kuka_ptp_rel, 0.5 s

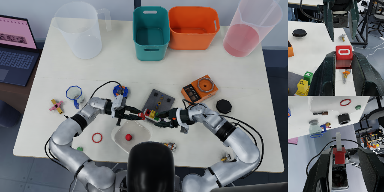R joints -105 -80 90 -16 -91 -25 -44, 243 -30 192, 0 83 -56, -98 12 18, 30. L joints -79 69 -89 6 -92 -19 -67, 257 37 196, -16 -98 -7, -98 15 12, 17. Camera -16 21 990, 41 1 -91, 5 -100 1

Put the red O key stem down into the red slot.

R: GRIP(30.7)
L: PTP_REL {A1 4.61, A2 -0.52, A3 0.00, A4 -4.85, A5 -3.53, A6 -3.32, A7 4.03}
L: GRIP(0.3)
